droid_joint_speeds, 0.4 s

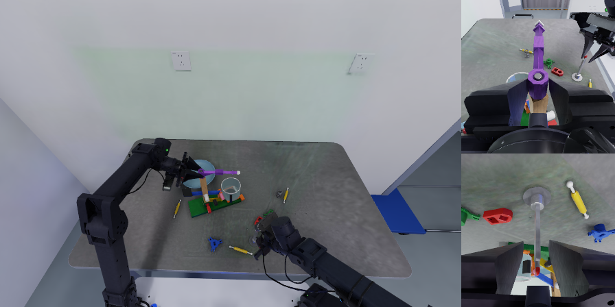R joints 34 56 26 -21 -1 -7, 215 -149 98, 48 42 -77, -65 76 0, 28. L joints -8 112 104 -63 64 -109, 399 89 254, 1 -91 -42, -100 -1 0, 24. Camera -75 -39 849, 70 1 -71, 2 -100 0

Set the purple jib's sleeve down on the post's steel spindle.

[0.00, 0.00, 0.00, 0.00, 0.00, 0.00, 0.67, 0.00, 0.00, -0.05, 0.05, 0.00, 0.00, 1.00]
